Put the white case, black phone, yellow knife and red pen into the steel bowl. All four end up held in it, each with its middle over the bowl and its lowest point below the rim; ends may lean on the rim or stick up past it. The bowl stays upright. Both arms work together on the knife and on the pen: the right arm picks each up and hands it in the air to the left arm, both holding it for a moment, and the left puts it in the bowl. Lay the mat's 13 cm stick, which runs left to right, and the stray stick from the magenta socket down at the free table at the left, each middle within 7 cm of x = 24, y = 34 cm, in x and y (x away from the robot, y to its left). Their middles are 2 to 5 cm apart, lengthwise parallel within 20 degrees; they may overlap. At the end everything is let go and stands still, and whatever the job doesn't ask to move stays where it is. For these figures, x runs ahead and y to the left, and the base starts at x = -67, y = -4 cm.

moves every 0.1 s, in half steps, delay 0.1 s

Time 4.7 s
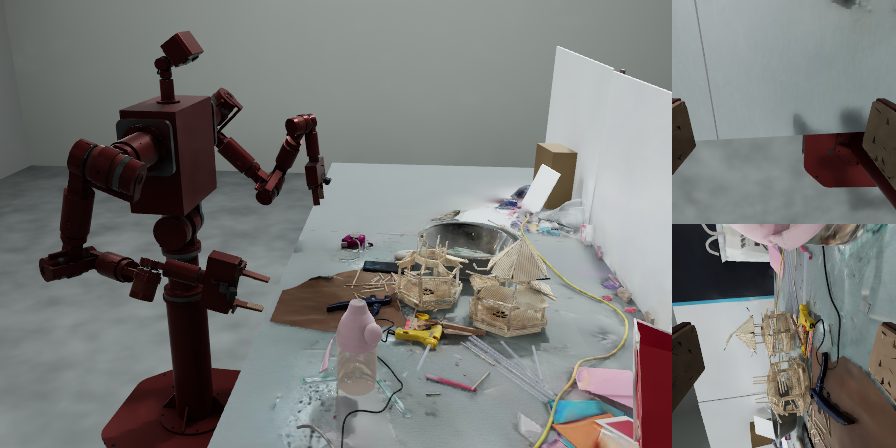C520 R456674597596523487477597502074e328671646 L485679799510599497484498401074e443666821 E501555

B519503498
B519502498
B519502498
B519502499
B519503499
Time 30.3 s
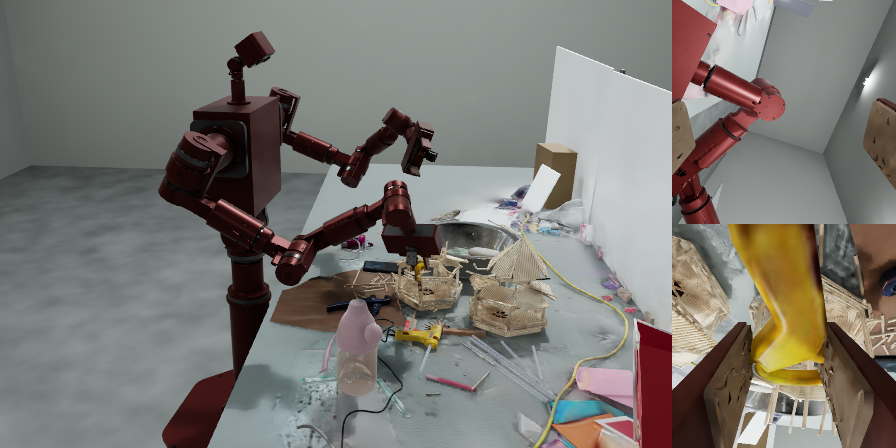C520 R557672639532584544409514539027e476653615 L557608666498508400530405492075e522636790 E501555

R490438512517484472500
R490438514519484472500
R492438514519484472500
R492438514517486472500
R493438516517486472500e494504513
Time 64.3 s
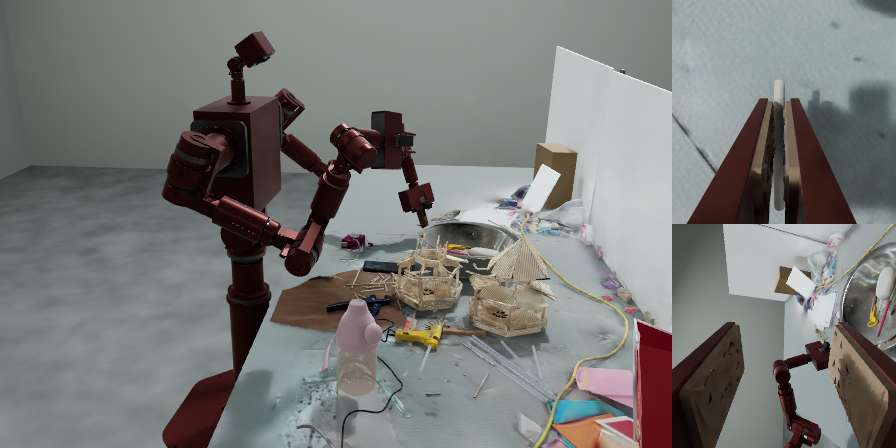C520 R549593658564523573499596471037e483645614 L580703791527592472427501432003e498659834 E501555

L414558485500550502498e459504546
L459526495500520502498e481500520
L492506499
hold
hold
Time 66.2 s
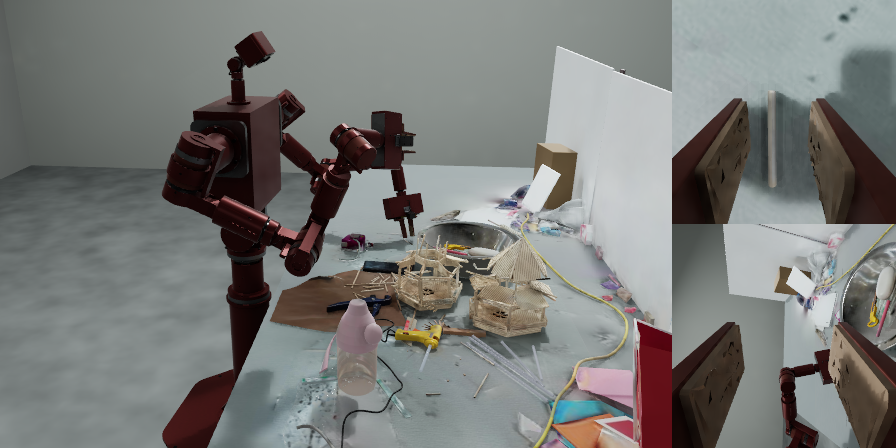C520 R549593658564523573499596471037e483645614 L566708787517593466411500455024e492660841 E501555

L453438421500526500500
L451440421500526498500
L451440421500524498500
L449442422500524500500
L472466454500514500500
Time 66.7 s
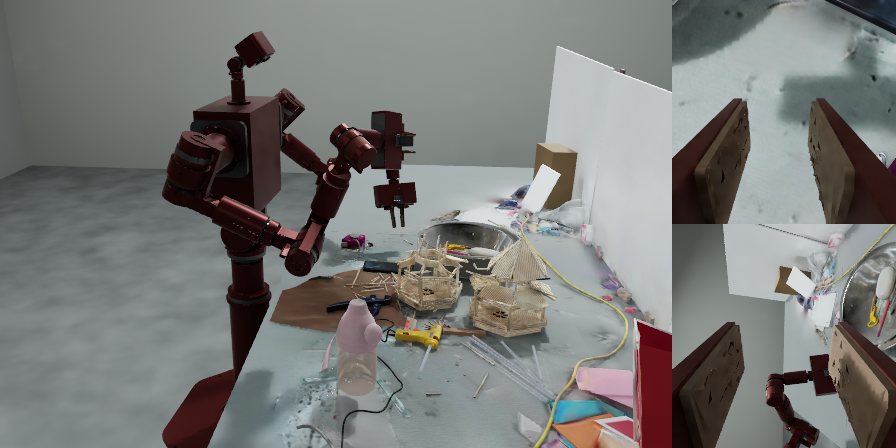C520 R549593658564523573499596471037e483645614 L554692767510592463403500475024e498658836 E501555

L494490487
hold
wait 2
L489508472500506502500e503504483
L456526400501520504500e512512441
L411540323501536504500e518520395
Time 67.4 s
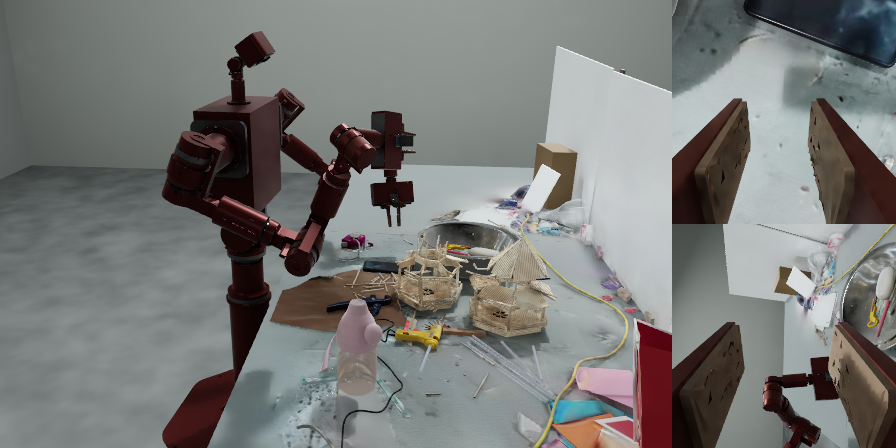C520 R549593658564523573499596471037e483645614 L549691758506593463401499483024e501658828 E501555

L374538281498546502500e514520361
L352526282498548498500e505514355
L360512320499544496500e497504370
L405504389499528496500e495500416
L462500458498510498500e496500468
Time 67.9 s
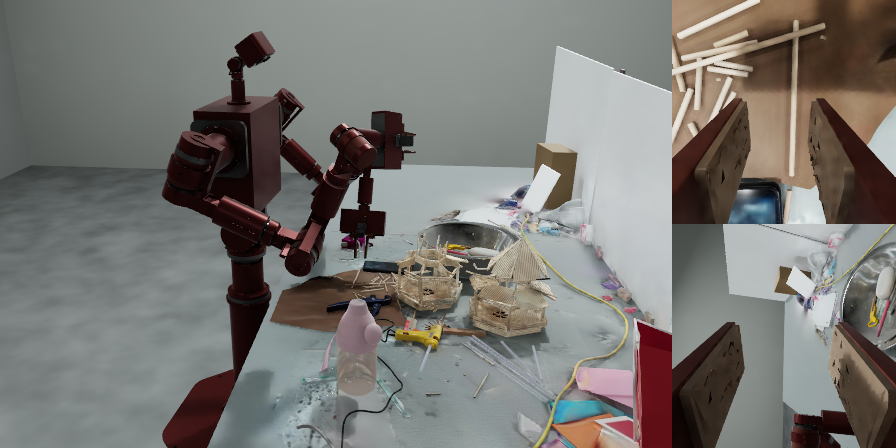C520 R549593658564523573499596471037e483645614 L515698707491593463403500523024e503661798 E501555

L492500491
hold
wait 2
L501534496e484514501
L501600492500498500500e454538502
L497616494e444544504
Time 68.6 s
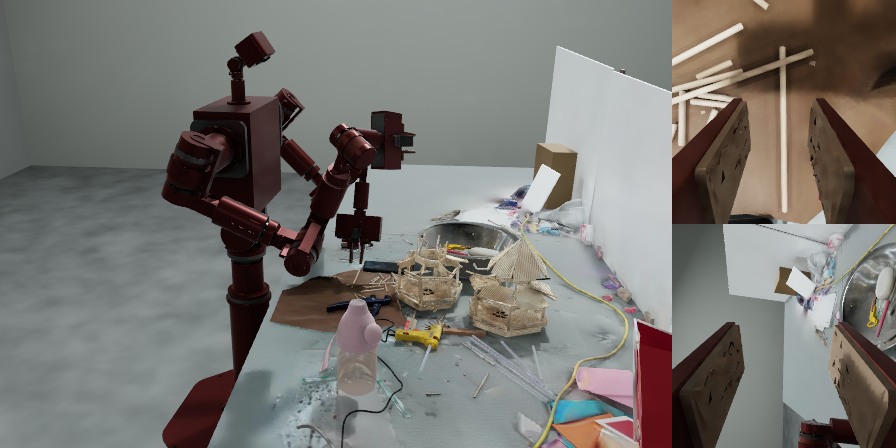C520 R549593658564523573499596471037e482645614 L515704705492592463403500523024e502662795 E501555

L494560499e470522501
L496512501
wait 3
L500502498
L500504498
L500506500
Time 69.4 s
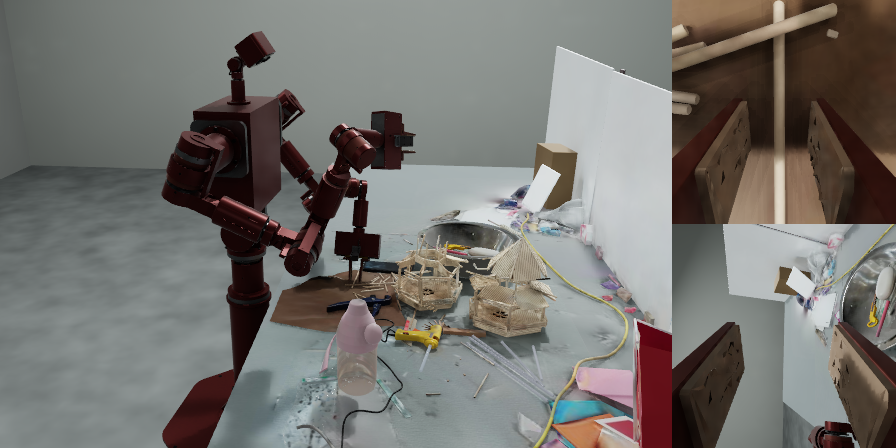C520 R549593658564523573499596471037e482645614 L515715705491592463403500522024e495667795 E501555

L500500500
L500500500
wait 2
L500500500
L500498500
L500498500500500500476
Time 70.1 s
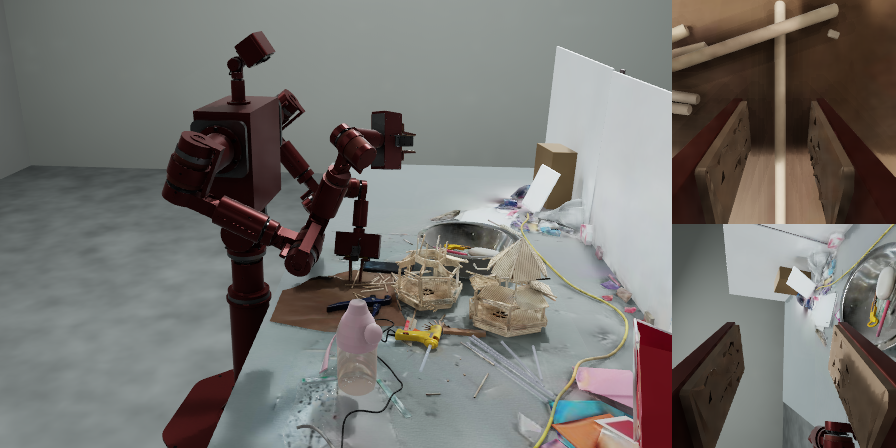C520 R549593658564523573499596471037e483645614 L515715705491592463402500522024e495667796 E501555

L500500500500500500476
hold
hold
hold
L487500498
L475500496
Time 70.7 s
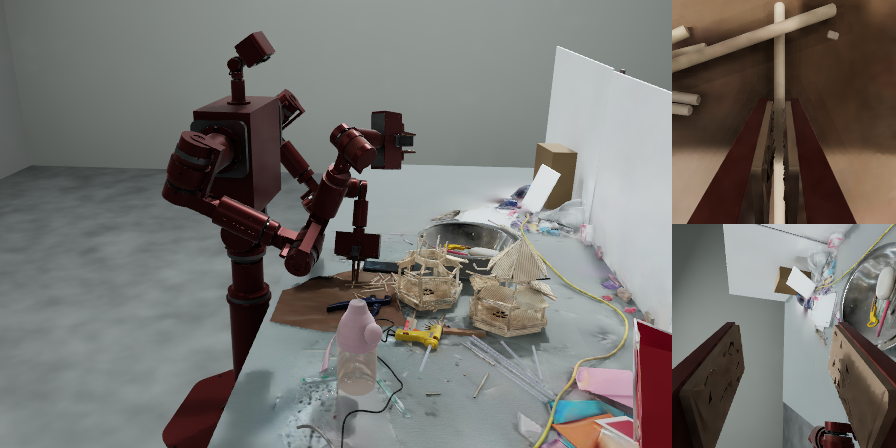C520 R549593658564523573499596471037e483645614 L514715705492592463402500522003e495668796 E501555

L481500497
L482500499
L475500498
L479502498
L481500497
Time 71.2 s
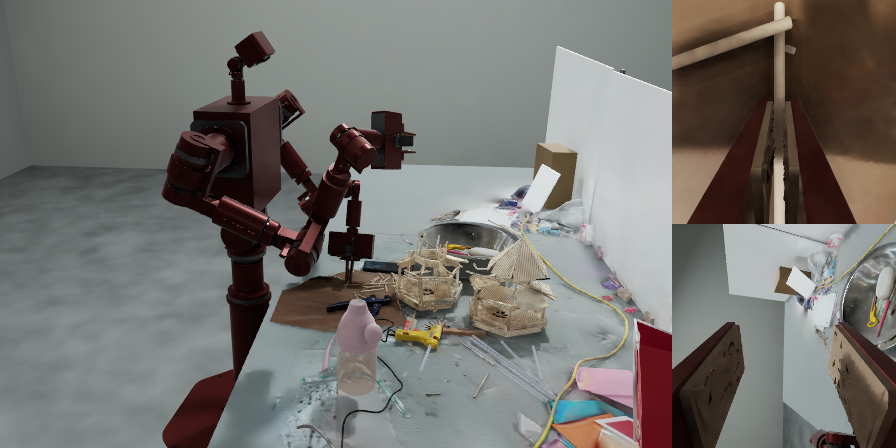C520 R549593658564523573499596471037e483645614 L509715704492592463402500522003e492669796 E501555

L475498498
L481500497
L496474503
L506446509500496500498
L527438536500482500498
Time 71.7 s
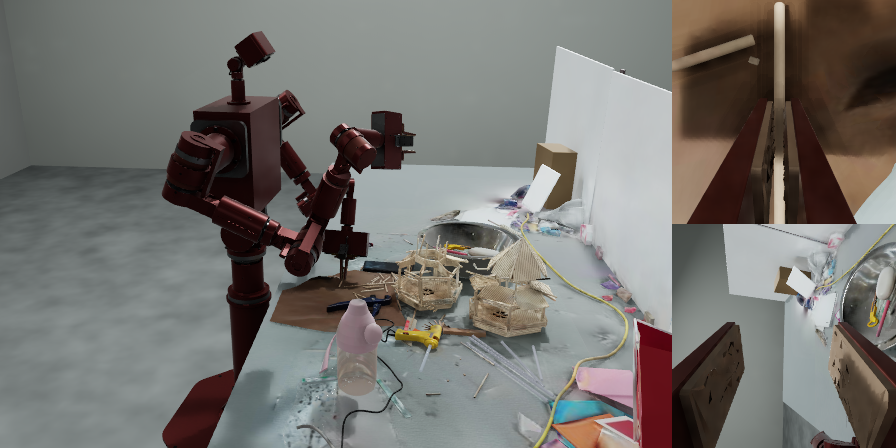C520 R549593658564523573499596471037e483645614 L505712704492593463402500522003e491670796 E501555

L543442561500470500498
L550446572500466500498
L551446572500466500498
L530470543500480500498
L508494513
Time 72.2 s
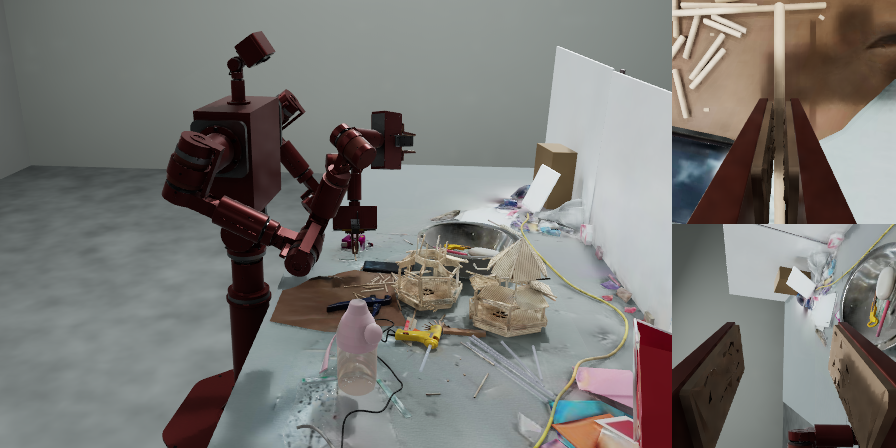C520 R549593658564523573499596471037e483645614 L517696721502593462400500494003e494669804 E501555

hold
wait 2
L522510518500496500498e499500516
L578538575501482504498e496500560
L639566652503466508498e489496608
L671572719503454504498e478488638
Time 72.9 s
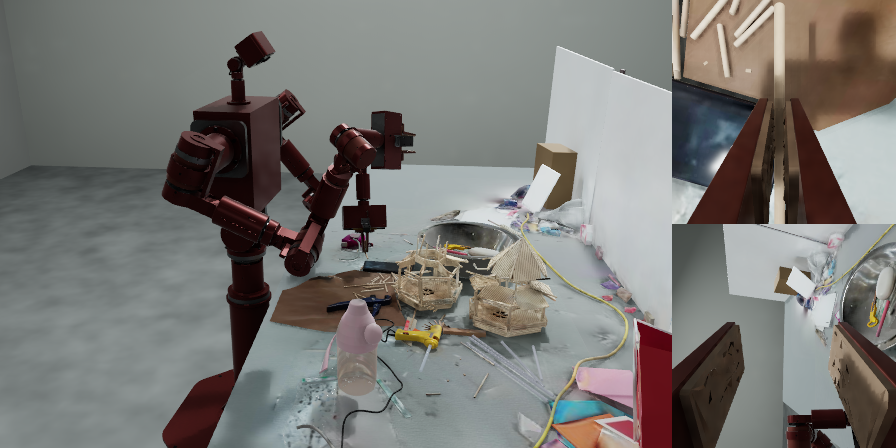C520 R549593658564523573499596471037e483645614 L528702731504593462401498486003e493668812 E501555

L666560755502452498498e469478642
L633538742501458496498e467474620
L579516667501472496498e477480575
L529504568500488498498e489490530
L504502513
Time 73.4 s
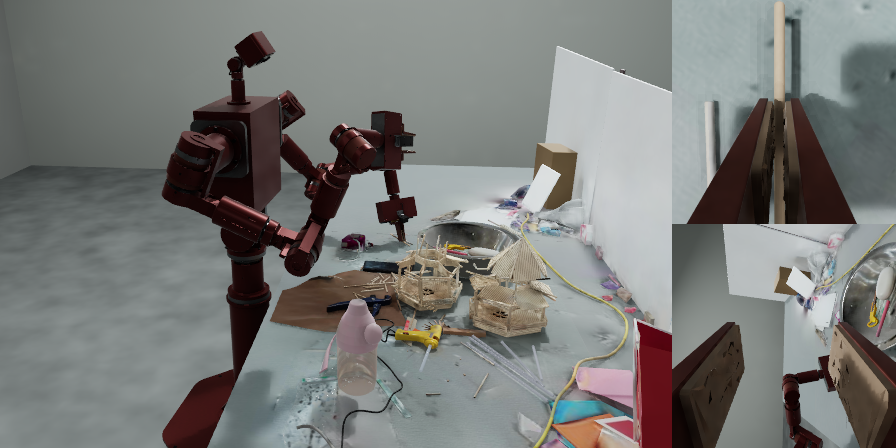C520 R549593658564523573499596471037e482645614 L561712783518593467411500454003e487664840 E501555

hold
hold
hold
L500512498
L500524498
L500520498
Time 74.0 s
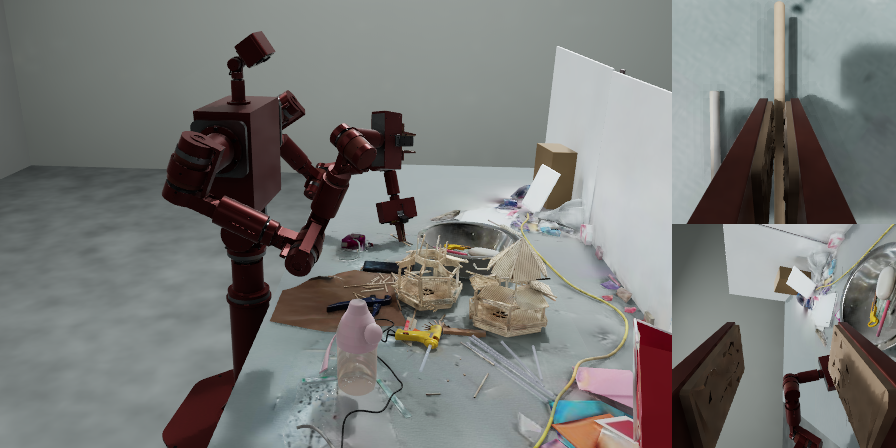C520 R549593658564523573499596471037e483645614 L561713784518592466411500454003e487664840 E501555

L500508500502500500522
L500502500502500500522
L500500500500500500507
hold
hold
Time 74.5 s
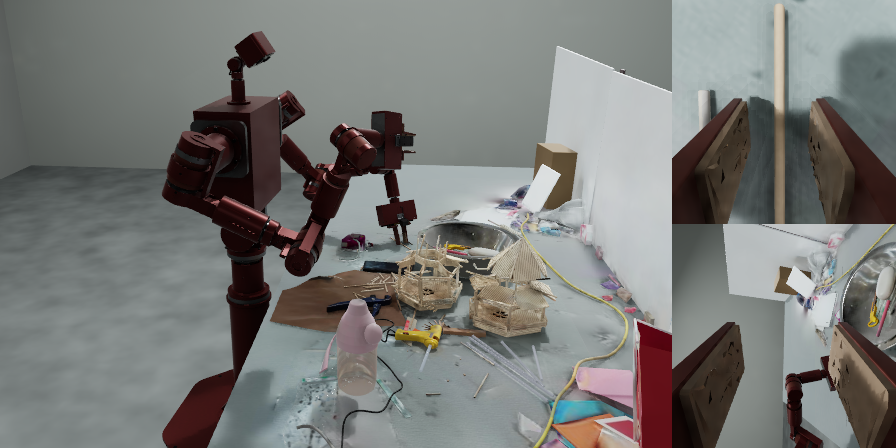C520 R549593658564523573499596471037e483645614 L561715784518593467411501454024e486664840 E501555

hold
L500476500
L500450500
L492444467501510496476
L483450436505520493476
L479452425505524495500
L480450424505524495500
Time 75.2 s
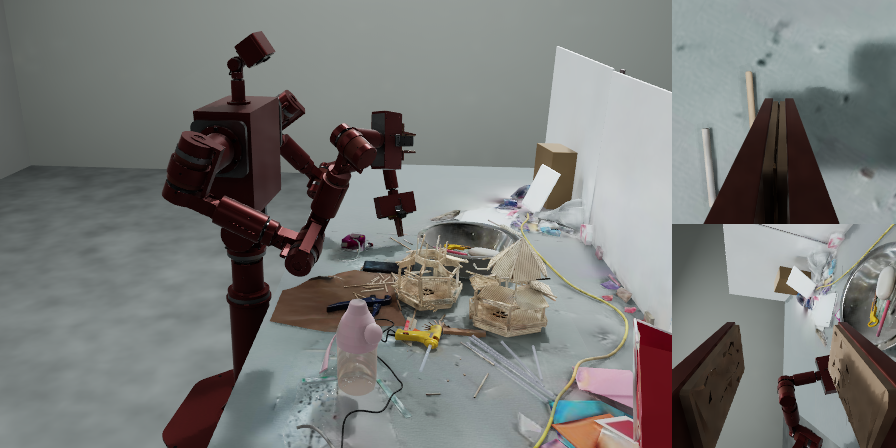C520 R549593658564523573499596471037e483645614 L558704775517593467407504462000e491663837 E501555

L480450424505524493500
L478450423505524493500
L488470455502514498500
L500490488
hold
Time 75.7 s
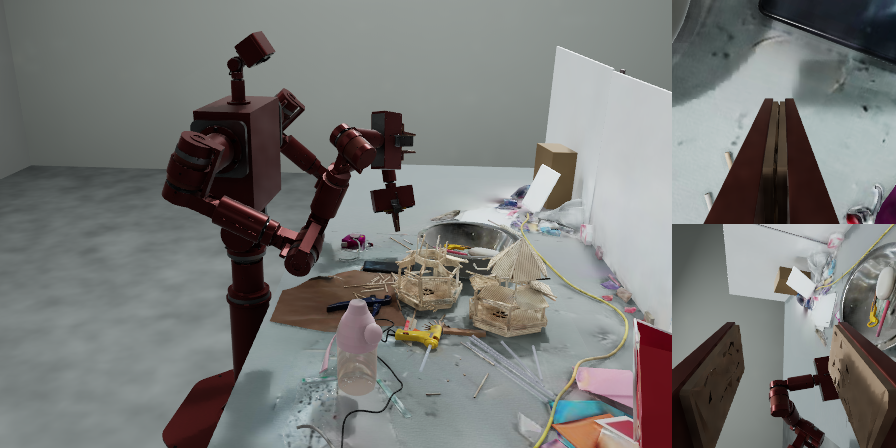C520 R549593658564523573499596471037e482645614 L554694759515593467403508479000e500660828 E501555

hold
hold
L498502498502502498500e500500500
L497502494502508498500e501500496
L496504487503516495500e504500489
L494506479505524493500e507498484
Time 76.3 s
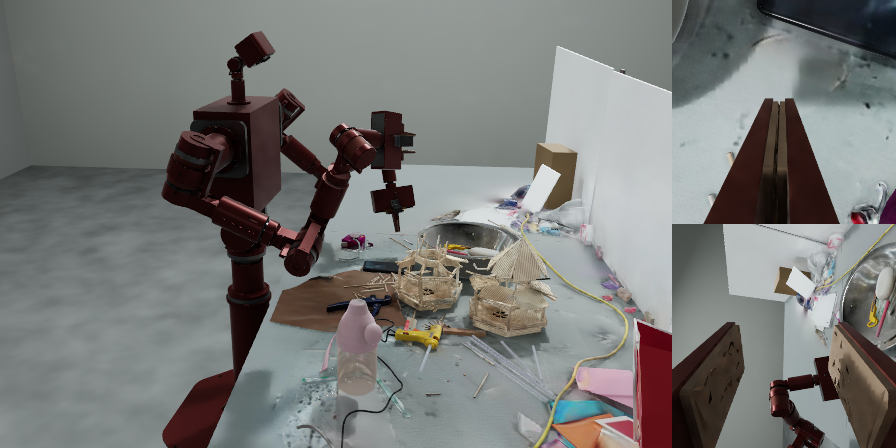C520 R549593658564523573499596471037e482645614 L553694758515594468402510484000e500660827 E501555

L493506473507532493500e511498480
L492506469508538490500e514496475
L492506465510544488500e513496473
L489506461510548488500e515496469
L488506457510552488500e514496467
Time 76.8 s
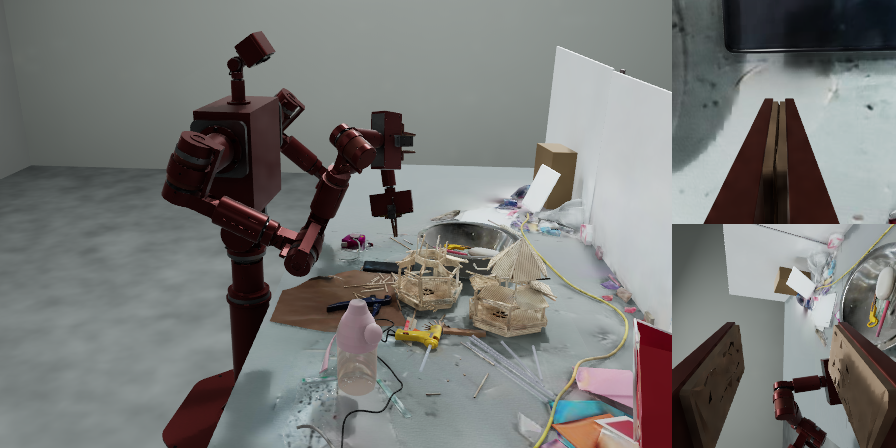C520 R549593658564523573499596471037e482645614 L551696750512595470404519520000e502660822 E501555

L486506456512556486500e516494465
L486506456512558486500e514494465
L486506456512558486500e514492463
L486506456514560485500e514492463
L486504458514560485500e514490463
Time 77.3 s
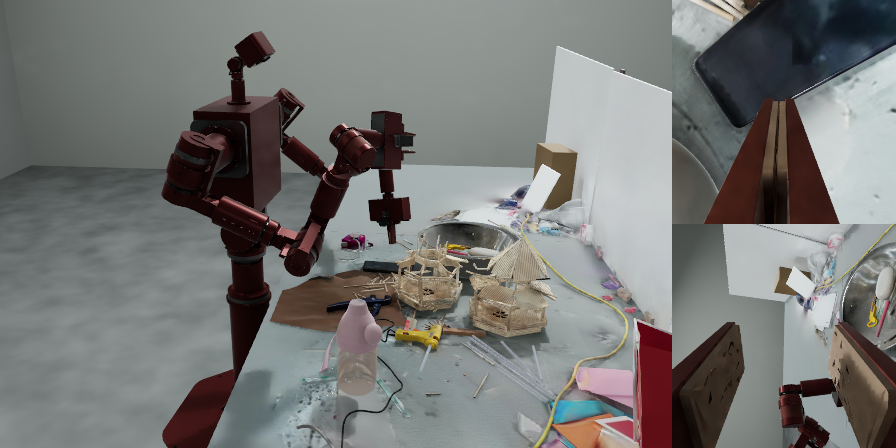C520 R549593658564523573499596471037e482645614 L547698739510596475432525569000e506658813 E501555

L487502460512558486500e512492465
L487502462512556486500e510492466
L487502464512554486500e508492466
L488502468512552488500e508490468
L489502472510546490500e507490472
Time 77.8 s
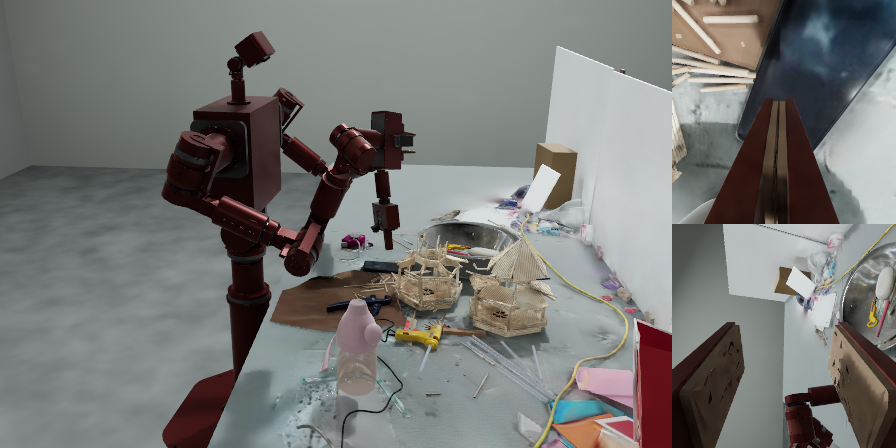C520 R549593658564523573499596471037e482645614 L543699729511597480481521596000e509656804 E501555

L491500475508540490500e506492475
L492500479509534492500e506492479
L495500483507528495500e505492481
L496500487505520495500e502496487
L497500492504510497500e501498494
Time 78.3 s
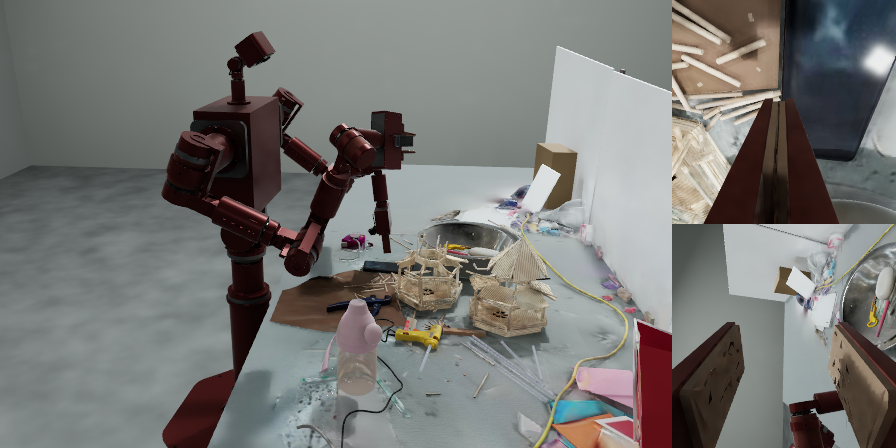C520 R549593658564523573499596471037e482645614 L541699723513598484515514598000e511654798 E501555

Le500500498
hold
hold
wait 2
L500528488e489512496
L496580468e470530481
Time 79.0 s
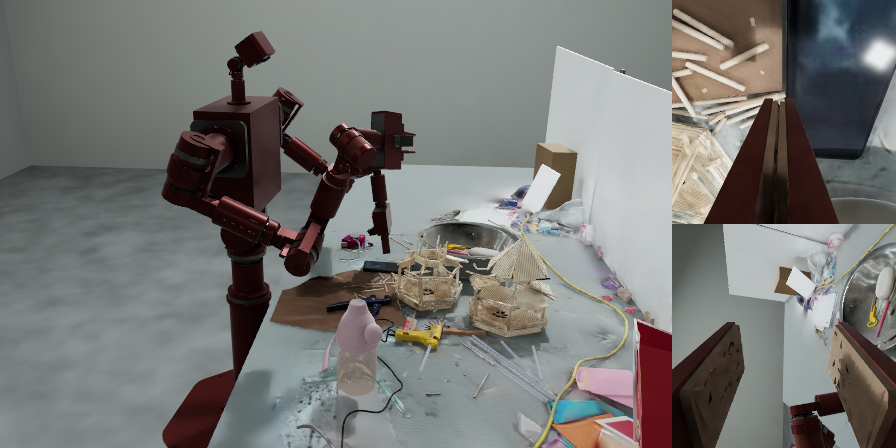C520 R549593658564523573499596471037e482645614 L542701722514598485517512598000e510655796 E501555

L490592467500502500500e466534480
L491548485e480518491
L497510496
hold
hold
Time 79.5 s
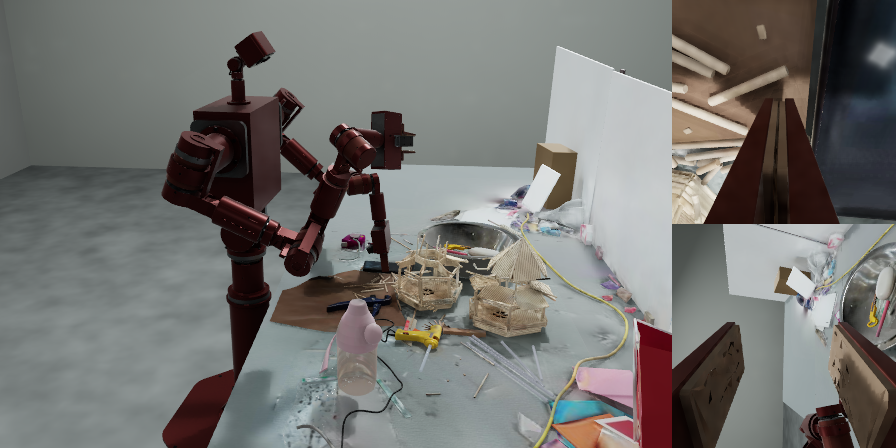C520 R549593658564523573499596471037e482645614 L540713718513598485518512597000e506658794 E501555

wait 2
L500512500
L502522500
L504516511
L504506524
L505502530
L505500530
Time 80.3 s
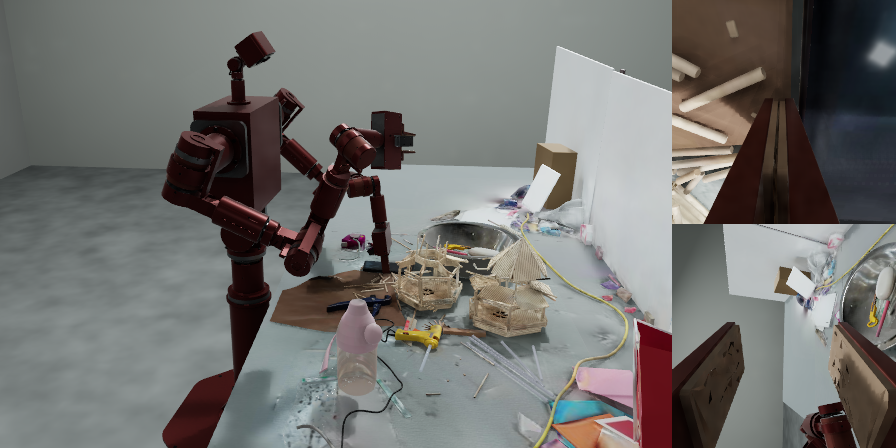C520 R549593658564523573499596471037e482645614 L541715720514598485519513597000e505659796 E501555

L510500523
L515500518
L521500506
L526500499
L528500495
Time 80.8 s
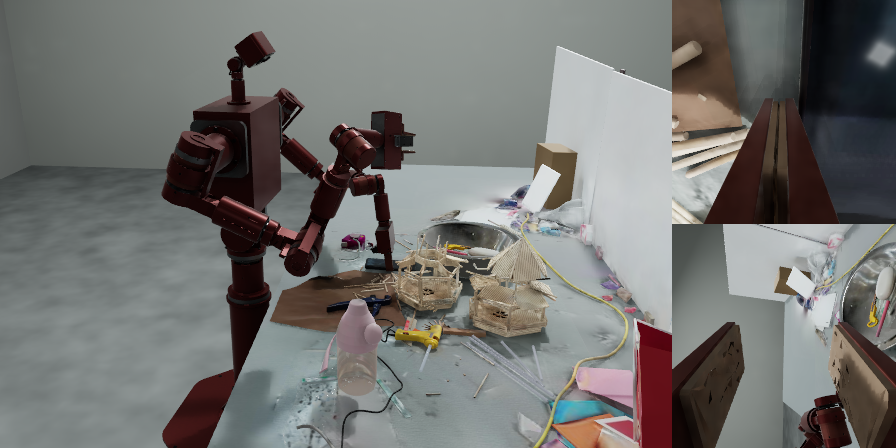C520 R549593658564523573499596471037e482645614 L545715725514598485519512597000e506659799 E501555

L527500493
L527500493
L528500495
L523498504498494500500
L519498515498488500500
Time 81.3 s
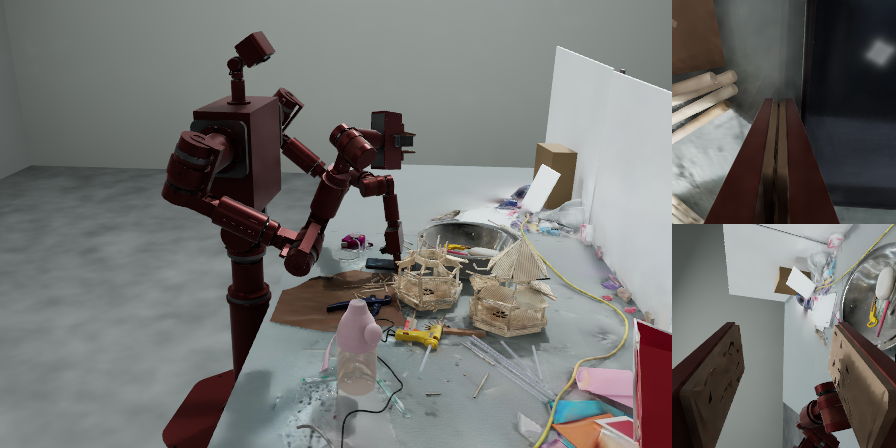C520 R549593658564523573499596471037e482645614 L552715724514598485518512598000e508656797 E501555

L514500522500484500500
L513502526500482500500
L511500526500482500500
L509500527500482500500
L507502527500480500500
